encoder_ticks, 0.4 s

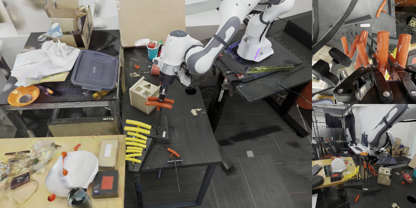R joints -135 -41 148 -106 46 153 15, 680 174 288, 26 10 -96, 51 83 23, 20. Camera 1023 875 1167, -27 -59 -76, -91 41 0
511,1578,3734,842,2569,3786,2215,20

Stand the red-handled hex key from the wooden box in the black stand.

496,1544,3723,901,2565,3715,2225,0
